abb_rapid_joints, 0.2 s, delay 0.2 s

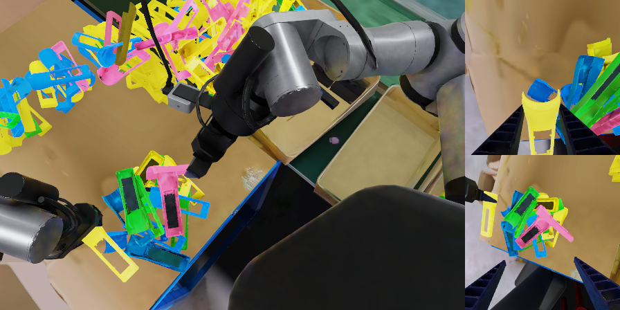R joints -78 -61 52 -115 -91 70 -49, 371 -29 300, 20 49 -85, 55 -77 -32, 103. L joints -58 70 -51 -106 76 83 24, 386 258 175, 13 0 -99, 27 -96 3, 48. Camera 153 28 878, 29 -18 -94, -53 -85 0
T_ROB_R: MoveAbsJ [-77.9,-61.0,51.7,-115.4,-90.6,69.8,-49.0], vmax, fine, tool0;
T_ROB_R: g_MoveTo 103.4;
T_ROB_L: MoveAbsJ [-58.2,70.1,-51.0,-105.8,76.4,83.2,24.5], vmax, fine, tool0;
T_ROB_L: g_MoveTo 48.3;

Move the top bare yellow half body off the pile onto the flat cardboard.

T_ROB_L: MoveAbsJ [-54.8,66.3,-54.5,-85.1,78.5,78.4,54.2], vmax, fine, tool0;
T_ROB_L: g_MoveTo 5.2;
